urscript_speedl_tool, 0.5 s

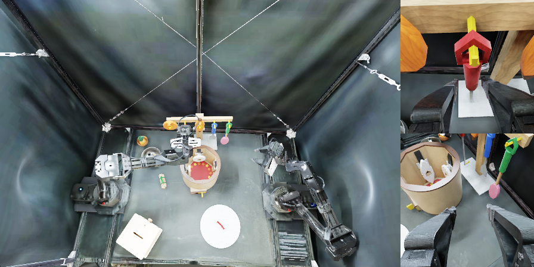R 265 939 352, -75 51 43, 49 -1 87, 38. L -69 1041 513, -4 52 85, 100 1 4, 29. Camera 1252, 1 90 44, 100 -1 0

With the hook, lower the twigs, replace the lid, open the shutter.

speedl(in_tool([0.000, 0.000, -0.001, 0.00, 0.00, 0.00]), a=5) # right
rq_move(95) # right
speedl(in_tool([0.004, 0.008, 0.006, -0.04, -0.02, 0.00]), a=5) # left
rq_move(129) # left
